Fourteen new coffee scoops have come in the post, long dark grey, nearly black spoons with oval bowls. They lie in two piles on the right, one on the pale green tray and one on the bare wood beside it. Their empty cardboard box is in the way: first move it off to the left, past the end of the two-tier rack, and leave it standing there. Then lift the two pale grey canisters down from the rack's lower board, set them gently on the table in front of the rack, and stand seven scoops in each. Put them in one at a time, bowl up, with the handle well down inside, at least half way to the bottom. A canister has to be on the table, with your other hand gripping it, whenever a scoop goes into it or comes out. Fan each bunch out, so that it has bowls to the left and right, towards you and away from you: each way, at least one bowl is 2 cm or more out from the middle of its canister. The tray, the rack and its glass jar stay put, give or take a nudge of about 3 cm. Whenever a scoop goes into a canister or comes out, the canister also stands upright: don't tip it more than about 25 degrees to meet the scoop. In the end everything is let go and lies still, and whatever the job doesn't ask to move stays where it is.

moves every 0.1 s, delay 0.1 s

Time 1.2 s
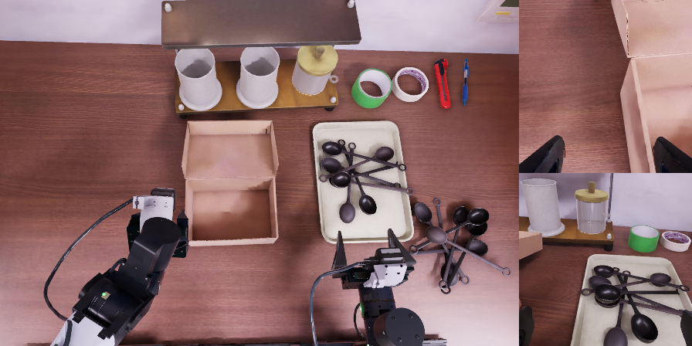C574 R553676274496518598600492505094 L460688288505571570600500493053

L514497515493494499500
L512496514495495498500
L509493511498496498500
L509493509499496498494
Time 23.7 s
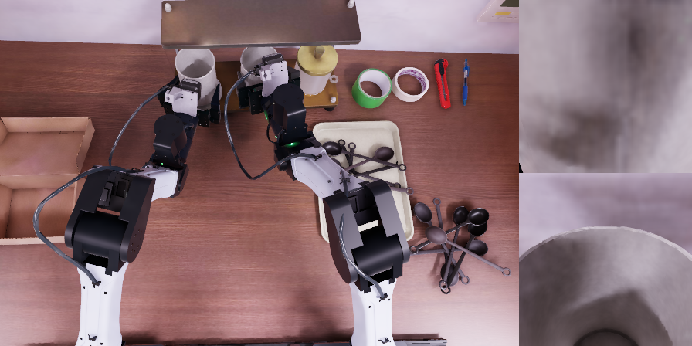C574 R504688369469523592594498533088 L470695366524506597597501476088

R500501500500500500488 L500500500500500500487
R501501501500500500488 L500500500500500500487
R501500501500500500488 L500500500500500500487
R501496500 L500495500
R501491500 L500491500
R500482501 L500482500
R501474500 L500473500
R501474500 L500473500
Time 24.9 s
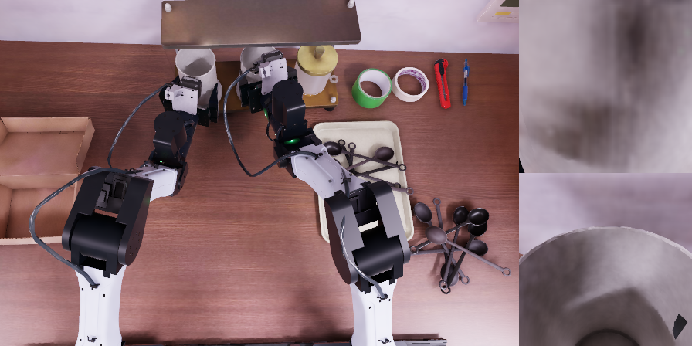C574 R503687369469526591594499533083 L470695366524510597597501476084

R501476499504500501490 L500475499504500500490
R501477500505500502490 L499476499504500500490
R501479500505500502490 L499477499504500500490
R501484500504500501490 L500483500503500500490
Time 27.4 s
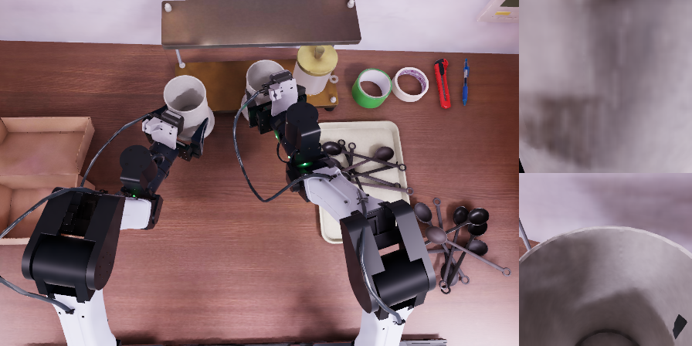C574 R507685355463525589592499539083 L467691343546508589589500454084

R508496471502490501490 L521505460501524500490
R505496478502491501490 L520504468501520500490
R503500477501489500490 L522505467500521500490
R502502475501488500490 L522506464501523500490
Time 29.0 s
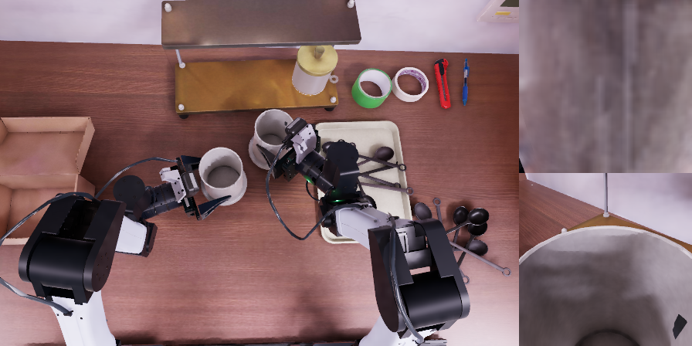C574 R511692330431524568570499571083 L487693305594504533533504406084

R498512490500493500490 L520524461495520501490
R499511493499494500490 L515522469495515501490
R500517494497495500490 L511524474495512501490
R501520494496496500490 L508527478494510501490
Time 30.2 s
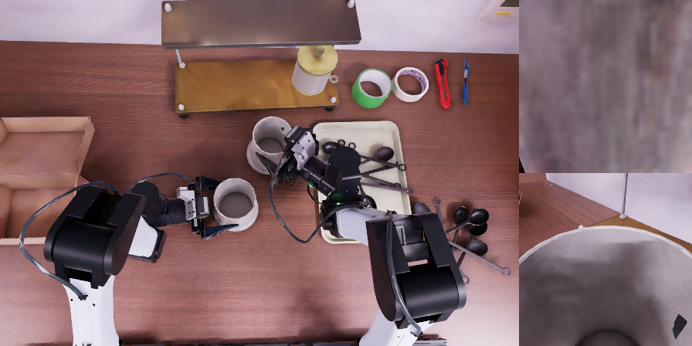C574 R510694327425520563564495577083 L493703293599505511511504401084

R501519496495499500490 L503515493496503500490
R501517497495499500490 L503513493496503500490
R501517497495499500490 L503513493496503500490
R501517497495499500490 L503513493496503500490
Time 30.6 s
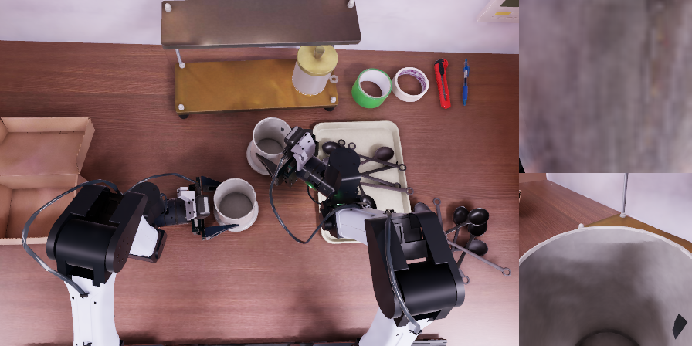C574 R510694327425520563564495577083 L493703293599505511511503401084

R501517497495499500490 L503513493496503500490
R501513497496499500490 L503510494496503500490
R501507498 L502506496498502500490
R501505499 L502506496
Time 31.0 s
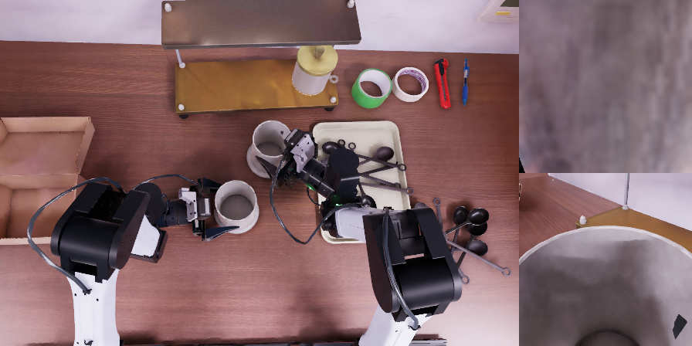C574 R510697326424522562563497578083 L494705292599505509509502400084

R500505499 L501506497
R500505499 L501505497
R500504500 L500505497
R500504500 L500505497
R500504500 L500505497
R500504500 L500505497
R500504500 L500505498
R500504500 L500505498
R500504500 L500505498
R500504500 L500505497
R500503500 L500505498
R500503499 L500505498
R501503499 L500505497
R501503499 L500505497
R501503499 L500505497
R501503499 L500505498
R501503499499501499514 L500503499
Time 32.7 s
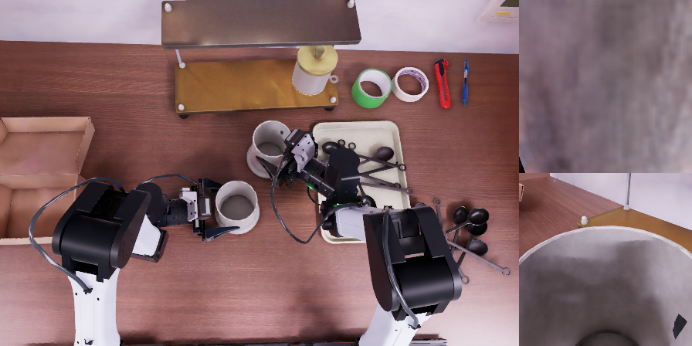C574 R510697326424522561562498578083 L494705292600505508508502400084

R500503499499501499512 L499501500
R509499492499500499508
R517483489504500500500
R524475485505500501500
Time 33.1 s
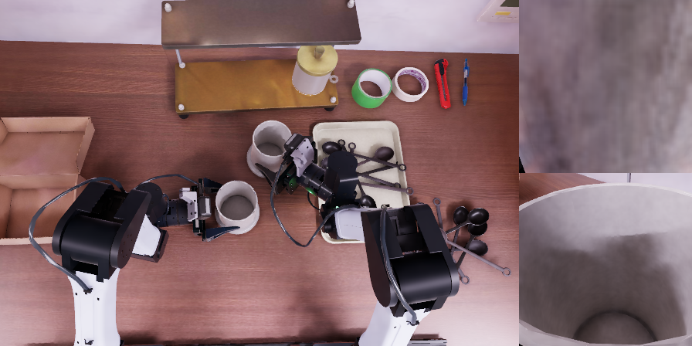C574 R512704323425528560563502577093 L494705292600505508508502400084

R526465484508499502500
R528461482508500500500
R530464480507502499500
R525466485507502498500
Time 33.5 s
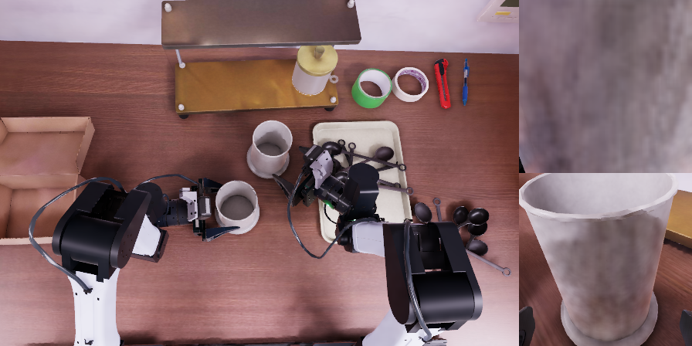C574 R522702316428530563567504574093 L494705292600505508508502400084

R527468487506505496500
R531471487505508494500
R534470488506510493500
R537471490506511492500
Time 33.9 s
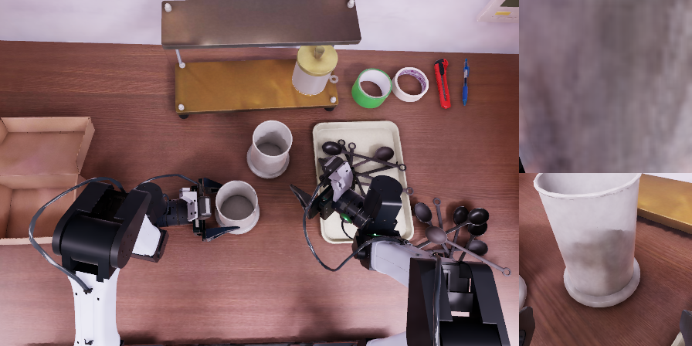C574 R532699309435536566573505569093 L494705292600505508508502400084

R539473489504512491500
R540474489504512491500
R540473490504512491500
R540475489503512490500
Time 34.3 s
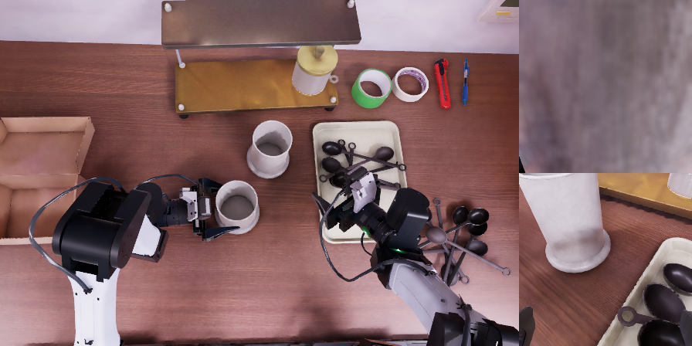C574 R544696303447545572582503558093 L494705292600505508508502400084

R541476488502512490500
R541475489502511490500
R542475490502511490500
R543472492503510489500
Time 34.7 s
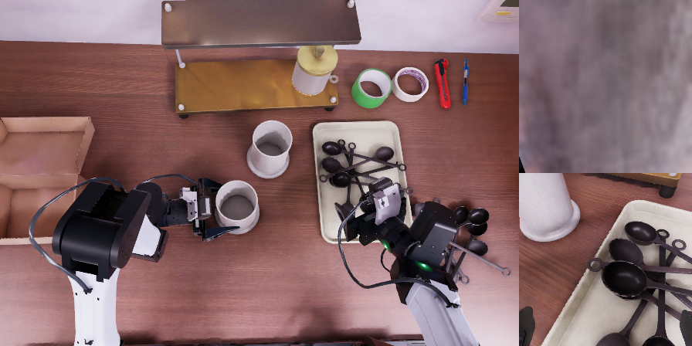C574 R558696294462558572590504543093 L494705292600505508508501400084

R532468501506506490500
R533467502506505490500
R536469498503506490500
R543469494502508489500
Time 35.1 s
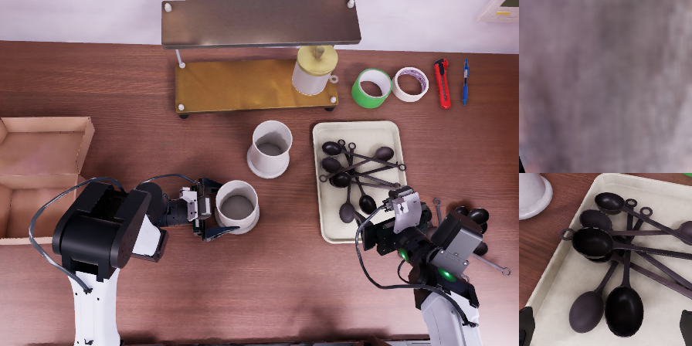C574 R567695289471564571593503536093 L494705292600505508508501400084

R533468500505505489500
R534469500505505489500
R537470496502505491500
R544470492500507490500
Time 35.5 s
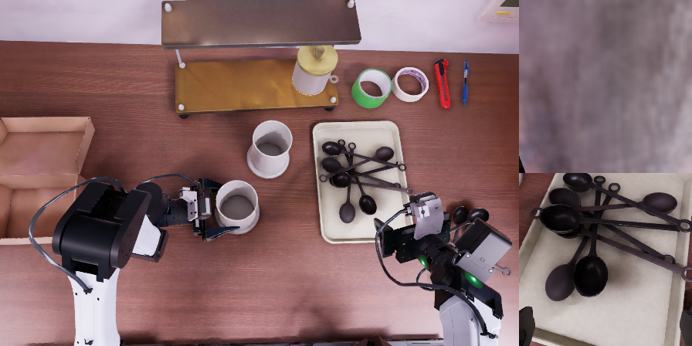C574 R577693284480571568596502527093 L494705292600505508508501400084

R534471499503504490500
R534475497501504491500
R537477493499505492500
R545475491497506492500
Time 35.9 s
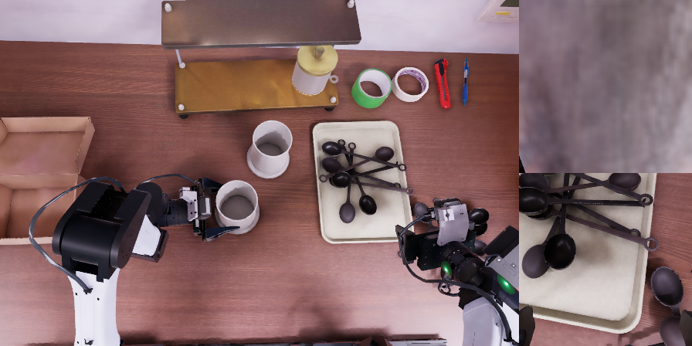C574 R589690278488577563598501518093 L494705292600505508508501400084

R535476496500503491500
R536476496500503491500
R537477491498504493500
R545476489496505493500
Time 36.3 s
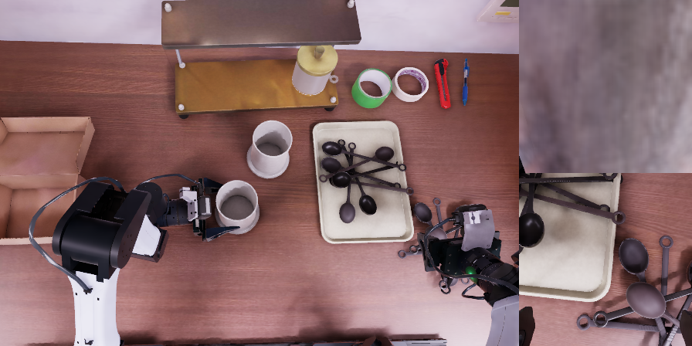C574 R598688274492582557599501513093 L494705292600505508508501400084

R536478494499503492500
R536478494499503493500
R534478492498503494500
R537478492498503494500
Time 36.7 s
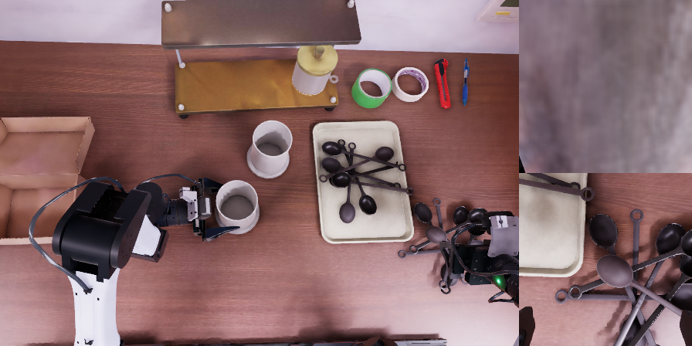C574 R609686268494587550600504506093 L494705292600505508508501400084

R533479494498502494500
R527480496499502494500
R523481497500501493500
R520481498501501494500
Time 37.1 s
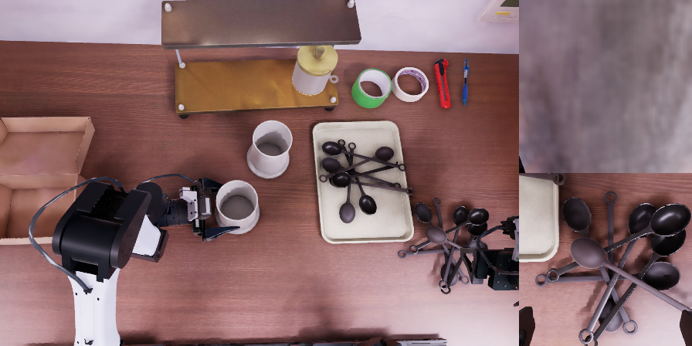C574 R616685265495589545600504503093 L494705292600505508508501400084

R519482499502501494500
R518482500502501494500
R516482500502501495500
R516482500502501495500
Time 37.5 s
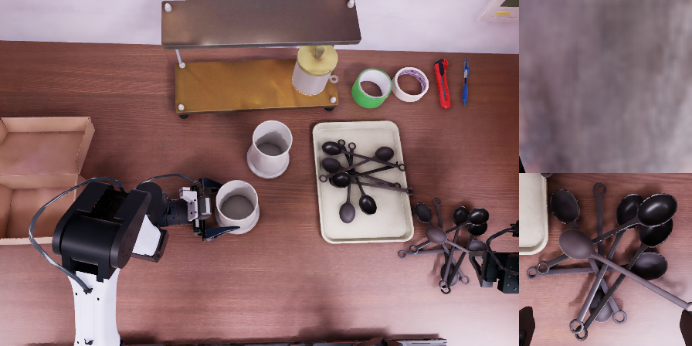C574 R620684263496590542600504501093 L494705292600505508508501400084

R516483500502501495500
R514483501502501494500
R511483502503500494500
R509483503503500494500
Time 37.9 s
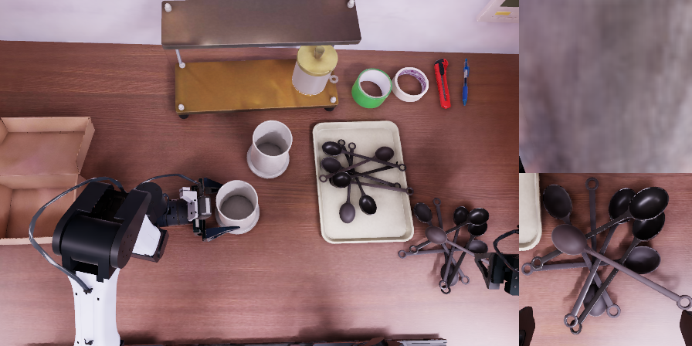C574 R622684262496591541600505500093 L494705292600505508508501400084

R508483503504500494500
R508483504504500494500
R508483504504500495500
R506485503503500496500
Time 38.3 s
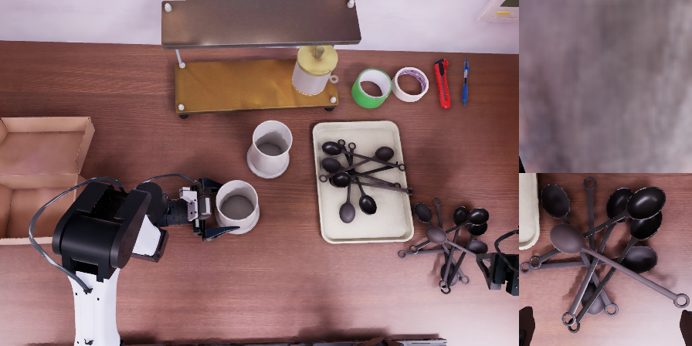C574 R623683262497591541600503500093 L494705292600505508508501400084

R504489502503500497500
R501492502502500498500
R499494502
R499495502
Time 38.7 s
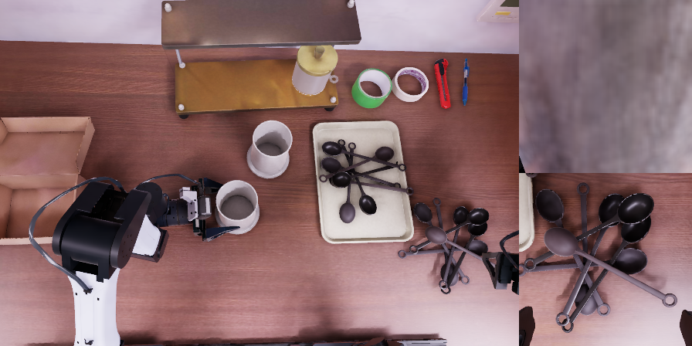C574 R624681263500591542600501500093 L494705292600505508508501400084

R499497502
R499499501
hold
hold
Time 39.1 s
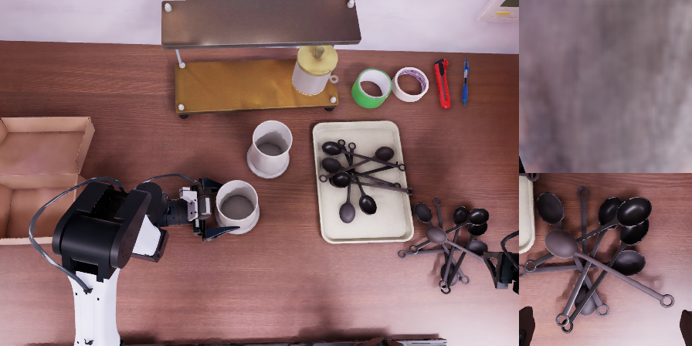C574 R624680263500590543600500500093 L494705292600505508508501400084

R498503502497495498500
R497506504494491496500
R497510504490486493500
R496514505487482492500
R497518503484481492475
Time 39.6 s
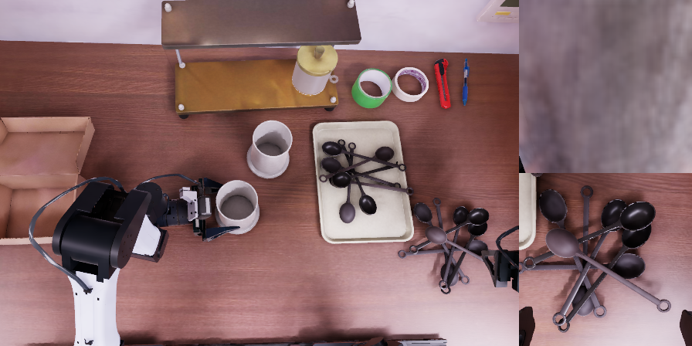C574 R623680265501592539599495511093 L494705292600505508508501400084

R498521502483480492475
R498522501482480492460
R499521500482480491465
R499520500483479491479
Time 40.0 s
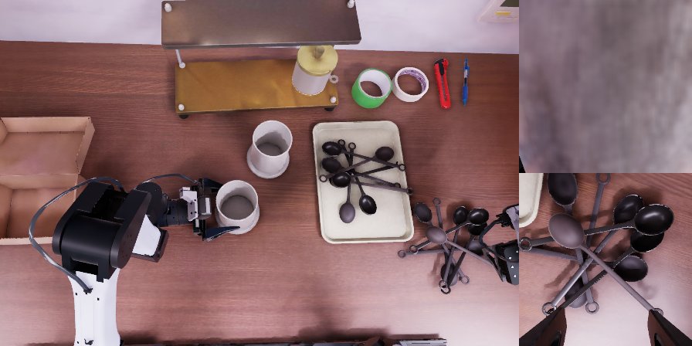C574 R621683267501596528595490529045 L494705292600505508508501400084

R499521500483479491495
R500521501482479491500
R499521500482479491500
R500520500482479491500
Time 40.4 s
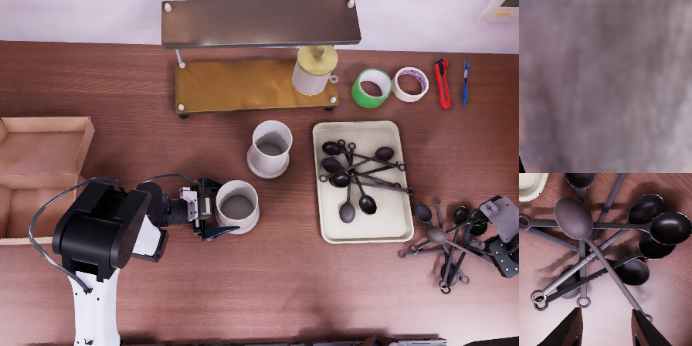C574 R619687269504599515586488550033 L494705292600505508508501400084

R501519500482479491500
R501520500482479491500
R502519500483480491500
R503515499487485493500
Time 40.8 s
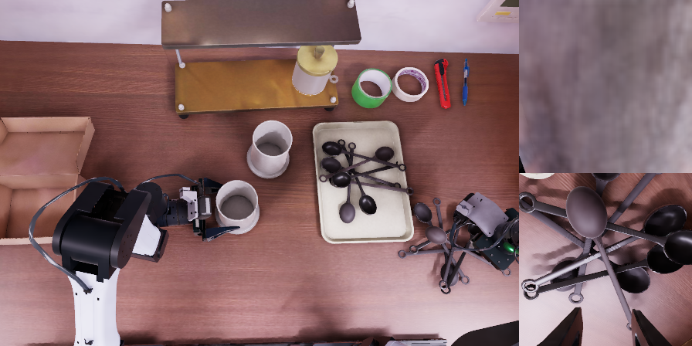C574 R617691271510599502570491571033 L494705292600505508508501400084

R503515498487487494500
R502516498487487494500
R501517500487485494500
R501517500487485493500
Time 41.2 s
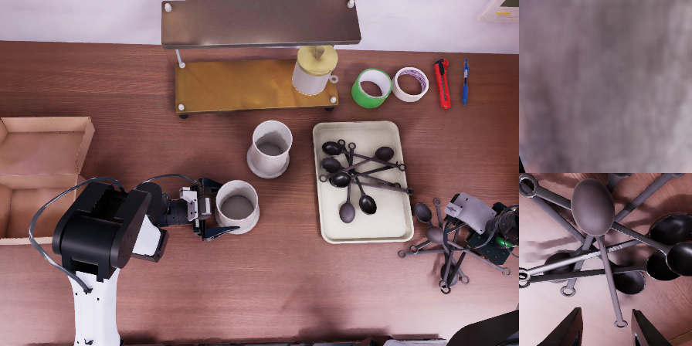C574 R617692272515599496560494580033 L494705292600505508508501400084

R501518498486485493500
R500517496487488495500
R500517492489493497500
R500515491491496498500
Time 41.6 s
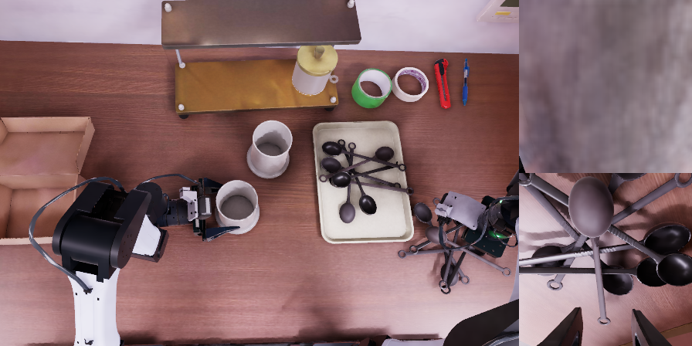C574 R617693274521598493551495586033 L494705292600505508508501400084

R500515492492497499500
R499515492492498500500
R499515492493498500500
R499513493494499500500
